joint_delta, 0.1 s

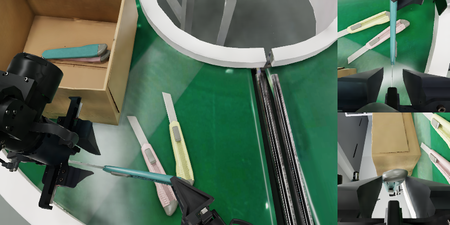R joints 28 112 25 83 -16 -90, 359 -16 114, 72 69 -7, -8 -1 -100, 35. L joints -9 113 105 -80 21 -98, 369 132 164, -1 -35 -94, -100 3 0, 30. Camera 266 -15 698, 37 5 -93, 13 -99 0

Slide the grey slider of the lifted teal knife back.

R500500500500500502486 L495500477526499492501
